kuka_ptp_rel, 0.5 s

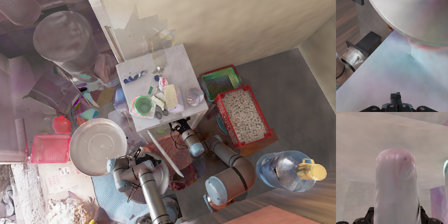R joints 97 -73 133 -221 -88 -3, 579 -8 423, 93 15 -34, -18 98 -6, 64. L joints 97 -95 127 -93 -144 88, 312 182 387, -19 -84 -51, 84 13 -52, 1. Camera 266 142 1705, 25 -9 -96, -31 -95 0

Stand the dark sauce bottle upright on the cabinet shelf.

R: PTP_REL {A1 -0.07, A2 0.79, A3 0.22, A4 -1.00, A5 0.06, A6 -0.02}
R: GRIP(24.8)
L: GRIP(0.6)
